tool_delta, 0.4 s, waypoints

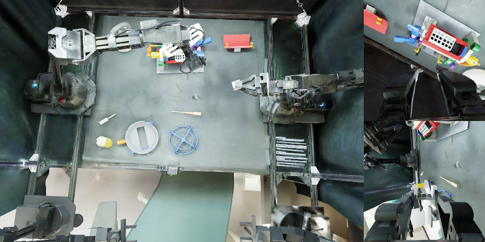R 215 811 281, -93 38 3, 37 93 -5, 31. L 16 807 458, 13 92 36, -85 29 -43, 29. Camera 1016, 0 98 18, 100 0 0

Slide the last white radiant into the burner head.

R558467522515518517469 L502497507500500499499
